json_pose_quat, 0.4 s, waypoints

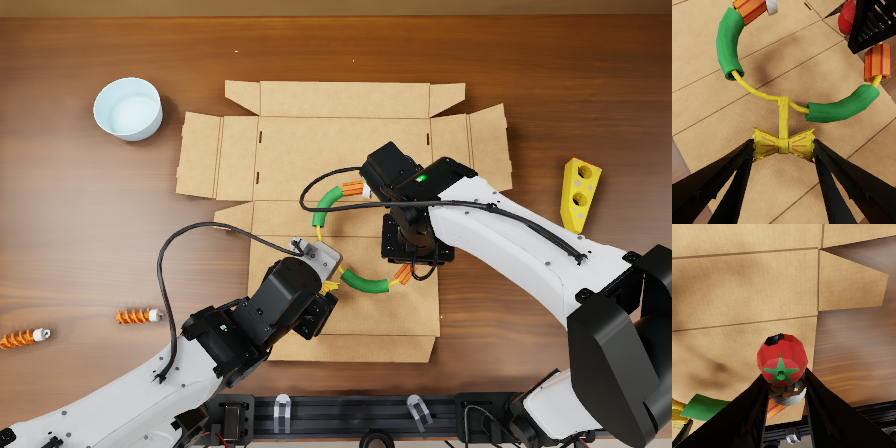R 246 -97 68, -1 -10 -100, -10 -99 10, 32. L 197 59 62, 46 -39 -80, -57 -82 6, 61. Camera 65 30 788, 30 0 -95, -1 -100 0
{"right": {"position": [0.246, -0.097, 0.068], "rotation": [0.049, 0.997, -0.051, -0.002], "gripper": 0.032}, "left": {"position": [0.197, 0.059, 0.062], "rotation": [0.124, 0.907, -0.276, 0.292], "gripper": 0.061}}

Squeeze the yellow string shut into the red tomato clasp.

{"right": {"position": [0.287, -0.089, 0.070], "rotation": [0.064, 0.988, 0.140, -0.007], "gripper": 0.021}, "left": {"position": [0.198, 0.059, 0.064], "rotation": [0.130, 0.906, -0.278, 0.292], "gripper": 0.050}}
